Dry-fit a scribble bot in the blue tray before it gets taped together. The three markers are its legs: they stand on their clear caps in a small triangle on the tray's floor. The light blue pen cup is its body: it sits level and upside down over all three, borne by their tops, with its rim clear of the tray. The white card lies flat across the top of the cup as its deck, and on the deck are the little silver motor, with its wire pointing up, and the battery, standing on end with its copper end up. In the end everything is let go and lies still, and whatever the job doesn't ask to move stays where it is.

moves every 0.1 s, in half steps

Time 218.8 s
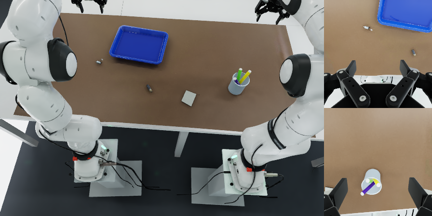C564 R624688457499600497598501481088e615627341 L422679457501599488600499497087e412628349

R495510488498510502460
R491520479498518502460
R479540457496536504460
R470554438494550506471
R459566416495564510486
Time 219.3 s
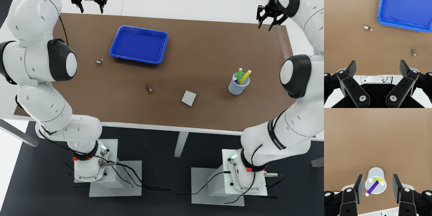C564 R623695453498600493593499464044e615627339 L422679457501599488600499497087e412628349

R448570401497572512500
R445574391497576512500
R443576387499578512500
R443576385499580512500
R445578385499582512500
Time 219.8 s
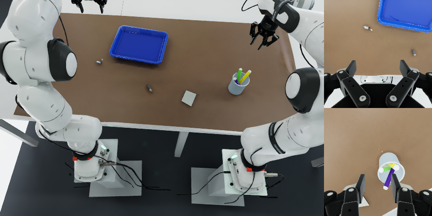C564 R615709438489599491566500425042e614624326 L422679457501599488600499497087e412628349

R447578387497582512500
R451576389497582512500
R456572396499576512500
R460566404499572510500
R467556416501564510500
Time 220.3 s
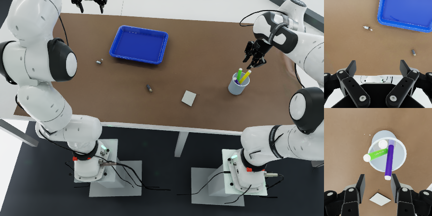C564 R607724421480598493525498403042e613624311 L422679457501599488600499497087e412628349

R472548428500556508500
R481532449502542506500
R488520467504530504500
R491508483506520504500
R493504488506516504500
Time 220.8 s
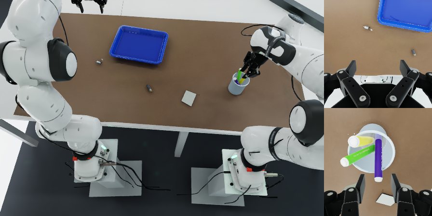C564 R605731414477597496505497400042e611625304 L422679457501599488600499497087e412628349

R494500492504512504500
R496498492504510502500
R494496494506508502500
R494494494506508502500
R494494494506506502500
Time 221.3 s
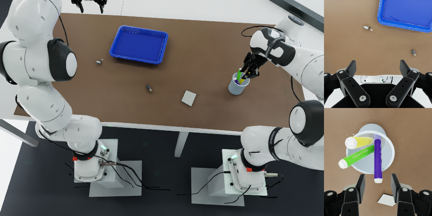C564 R605732414476597496502496400042e611625303 L422679457501599488600499497087e412628349

R496492494506506502500
R498492494504504502500
R498494494
R498496496
hold
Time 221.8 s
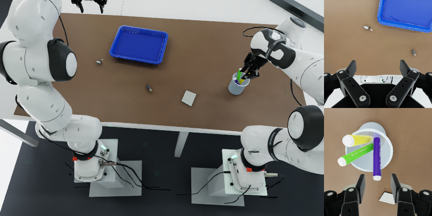C564 R604731413476597499500499400042e610626300 L422679457501599488600499497087e412628349

hold
R500502504
R500502504
R500502504
R500502504
R500502504
R500502504
R500502504
R500502504
R500502504
R500502504
R500502504
R500500504
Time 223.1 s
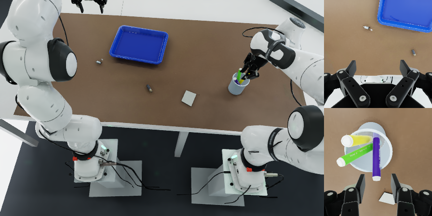C564 R604731413476597499499498400042e610626300 L422679457501599488600499497087e412628349

R500498504
R500496504
R500496502
hold
hold
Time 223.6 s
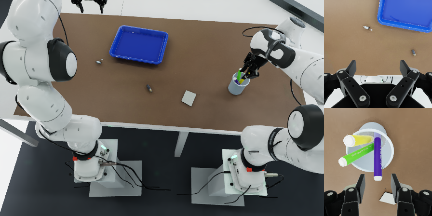C564 R604731413476597499500499400042e610626301 L422679457501599488600499497087e412628349

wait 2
R492506498499500490500
R486510499501500482500
R478518497500502468500
R476526497501502456500
R484532495501502456500
R494534494502500462500
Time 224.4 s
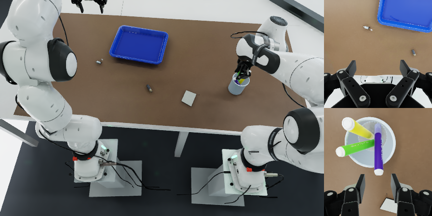C564 R597734414491600498499498400042e607626301 L422679457501599488600499497087e412628349

R508542494502500474500
R518546495503502482500
R524548497501502488500
R526546496501502488500
R524538497501500488500
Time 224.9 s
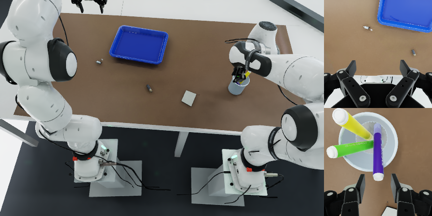C564 R596740413495600498499498400042e606625304 L422679457501599488600499497087e412628349

R522530497503500488500
R520524495503500488500
R520518495503500490500
R520514495503500490500
R520512495503500490500
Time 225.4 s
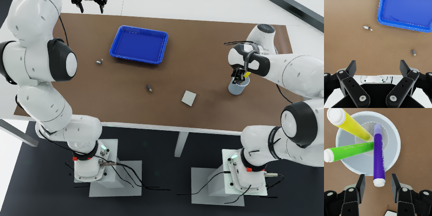C564 R596743414496600498499498400042e606625306 L422679457501599488600499497087e412628349

R520512495503500490500
R520510495503500490500
R520510495503500490500
R520508495503500490500
R520508495501500490500
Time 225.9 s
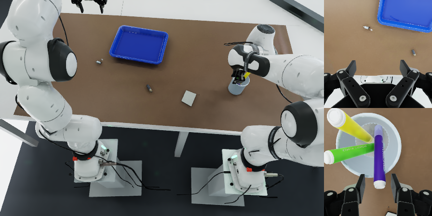C564 R597744414497600499499499400042e606625307 L422679457501599488600499497087e412628349

R516506493501500490500
R512504495502500494500
R506500498
R504498498
R502496498
